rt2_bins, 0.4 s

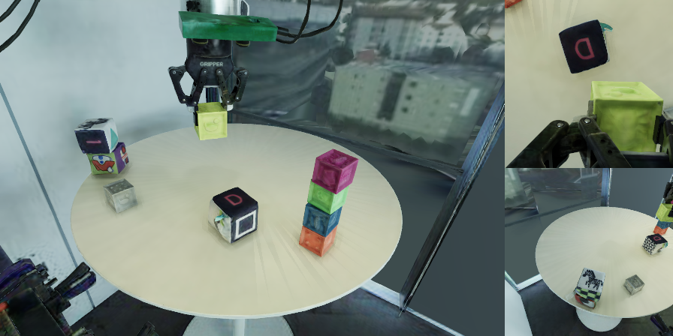R 524 -87 258, -1 3 -100, -84 54 3, 49. Camera 173 -440 429, 71 50 -49, 59 -80 4

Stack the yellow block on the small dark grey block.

0 96 207 103 128 129 128 229
